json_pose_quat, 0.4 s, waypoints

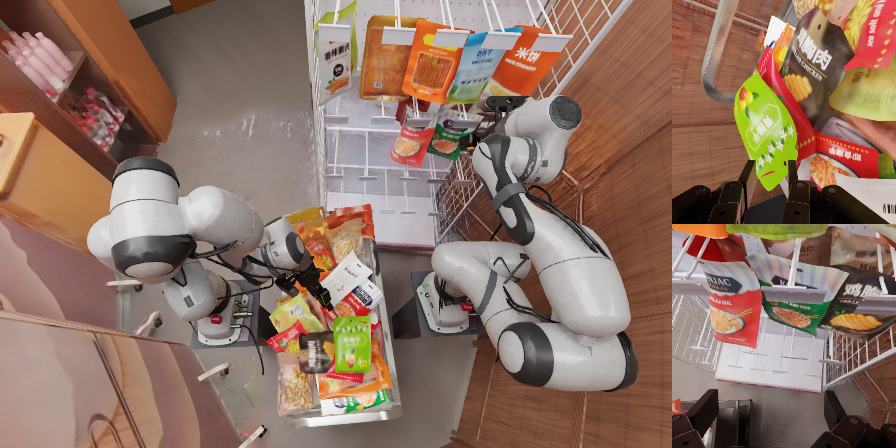R 354 -453 516, 49 2 -87, 0 -100 -3, 88. L -47 25 195, -61 -42 -67, 46 50 -73, 30. Camera -244 9 1275, 42 -3 -91, -5 -100 1
{"right": {"position": [0.354, -0.453, 0.516], "rotation": [0.014, -0.968, 0.005, -0.251], "gripper": 0.088}, "left": {"position": [-0.047, 0.025, 0.195], "rotation": [0.215, -0.363, -0.839, 0.344], "gripper": 0.030}}

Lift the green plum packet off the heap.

{"left": {"position": [-0.071, 0.003, 0.119], "rotation": [0.250, -0.338, -0.815, 0.398]}}
